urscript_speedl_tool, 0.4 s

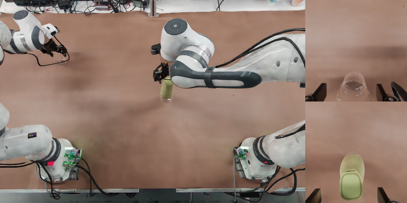R 75 782 400, 2 100 -1, 95 -2 30, 83. L -604 985 676, 0 100 6, 100 0 1, 76. Camera 1043, 0 94 34, 100 0 0

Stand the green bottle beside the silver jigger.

speedl(in_tool([0.002, 0.000, 0.052, 0.00, -0.01, 0.01]), a=5) # right
rq_move(8) # right
speedl(in_tool([-0.004, 0.000, -0.125, 0.00, -0.08, 0.00]), a=5) # left
rq_move(13) # left
